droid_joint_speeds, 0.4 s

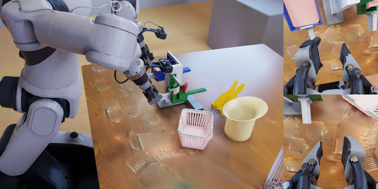R joints 18 -53 -41 -125 44 55 -5, 365 -105 164, 48 15 -87, 30 -95 0, 34. L joints -16 -55 28 -126 -94 57 37, 351 92 209, 40 -6 -91, 12 -99 12, 32. Camera 282 -989 822, 3 81 -59, 100 -3 0

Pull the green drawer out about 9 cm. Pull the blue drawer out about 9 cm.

[-0.03, -0.46, 0.11, 0.23, 0.48, 0.04, -0.25, 0.72, 0.01, -0.16, 0.21, 0.18, -0.69, -0.17, 0.32, 0.73]
